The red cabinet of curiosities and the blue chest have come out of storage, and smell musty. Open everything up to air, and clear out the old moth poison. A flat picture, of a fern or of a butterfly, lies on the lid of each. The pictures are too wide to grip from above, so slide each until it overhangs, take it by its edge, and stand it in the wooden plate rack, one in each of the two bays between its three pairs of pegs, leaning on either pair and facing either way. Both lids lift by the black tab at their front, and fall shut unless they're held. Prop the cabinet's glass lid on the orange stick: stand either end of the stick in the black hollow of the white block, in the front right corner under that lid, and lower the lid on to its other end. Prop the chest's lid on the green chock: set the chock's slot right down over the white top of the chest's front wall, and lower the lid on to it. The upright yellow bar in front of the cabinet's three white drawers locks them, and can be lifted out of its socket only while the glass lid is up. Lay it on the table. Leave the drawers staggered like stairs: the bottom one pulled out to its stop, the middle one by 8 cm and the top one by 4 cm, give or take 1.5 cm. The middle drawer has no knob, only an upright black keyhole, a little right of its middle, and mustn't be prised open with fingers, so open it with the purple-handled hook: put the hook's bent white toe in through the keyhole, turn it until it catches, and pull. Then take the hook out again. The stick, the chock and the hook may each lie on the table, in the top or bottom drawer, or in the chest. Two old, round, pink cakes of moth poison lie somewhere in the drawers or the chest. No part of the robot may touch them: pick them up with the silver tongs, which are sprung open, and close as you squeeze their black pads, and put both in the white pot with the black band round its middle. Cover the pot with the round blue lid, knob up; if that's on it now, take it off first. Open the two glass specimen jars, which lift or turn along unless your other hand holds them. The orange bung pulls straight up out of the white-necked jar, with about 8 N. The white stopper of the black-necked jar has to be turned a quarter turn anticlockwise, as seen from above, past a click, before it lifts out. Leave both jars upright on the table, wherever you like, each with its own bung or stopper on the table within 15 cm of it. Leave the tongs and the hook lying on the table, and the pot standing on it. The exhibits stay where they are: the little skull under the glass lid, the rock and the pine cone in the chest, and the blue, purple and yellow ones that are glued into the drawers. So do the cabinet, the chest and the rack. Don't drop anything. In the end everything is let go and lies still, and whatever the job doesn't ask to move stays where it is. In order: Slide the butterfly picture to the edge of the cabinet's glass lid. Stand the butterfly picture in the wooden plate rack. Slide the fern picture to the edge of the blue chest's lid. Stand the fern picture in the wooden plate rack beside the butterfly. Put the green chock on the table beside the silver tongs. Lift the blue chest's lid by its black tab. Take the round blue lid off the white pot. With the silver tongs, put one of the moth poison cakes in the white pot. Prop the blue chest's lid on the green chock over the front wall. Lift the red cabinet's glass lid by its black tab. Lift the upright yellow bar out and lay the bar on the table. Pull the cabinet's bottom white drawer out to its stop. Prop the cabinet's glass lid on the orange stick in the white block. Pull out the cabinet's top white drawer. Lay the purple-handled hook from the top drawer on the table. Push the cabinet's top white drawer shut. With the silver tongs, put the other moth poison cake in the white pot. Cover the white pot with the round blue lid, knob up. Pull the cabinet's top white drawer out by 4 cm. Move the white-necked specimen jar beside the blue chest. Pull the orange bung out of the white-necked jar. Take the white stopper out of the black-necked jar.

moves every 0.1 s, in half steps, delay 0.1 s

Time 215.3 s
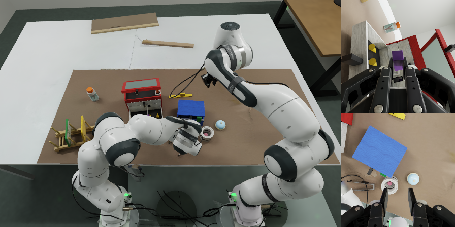C559 R556698408498600503591501542035e606649298 L469754386419507558513405530018e452662315

L513496512
L507500507
L503502503
hold
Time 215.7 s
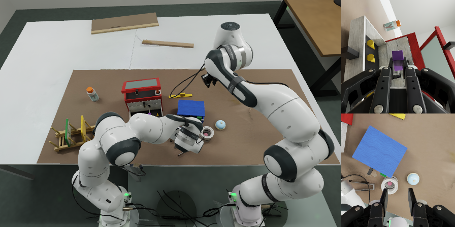C559 R556698408498600503591501542035e606649298 L471753388418509557510405530018e452663316

hold
hold
L497496497
L497496497
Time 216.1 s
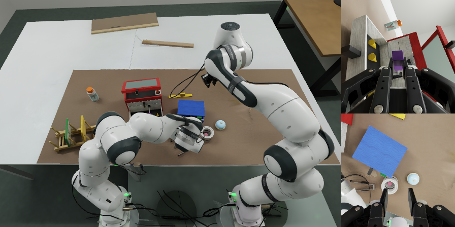C559 R556698408498600503591501542035e606649298 L471754388418509557510405531018e452663317

L497494497
L497494497
L497496497
L499496499
R503502500
R503504500
